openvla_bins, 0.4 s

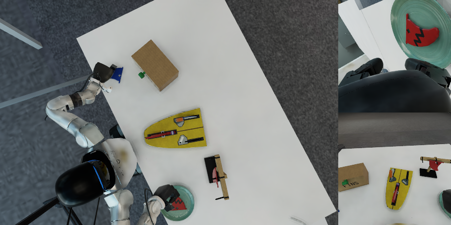R 18 418 928, 49 72 49, 4 -59 81, 35, tips -24 60 122, -24 108 123, -53 48 55. L -306 -197 1041, 7 -4 100, 66 -75 -8, 17, tips 22 71 119, 28 105 118, 58 47 55. Camera 1049, 0 -4 -100

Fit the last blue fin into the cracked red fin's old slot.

128 128 128 128 128 128 108 128 128 128 128 128 128 128 128 128 140 126 127 124 125 145 45 128 128 128 128 128 128 128 128 128
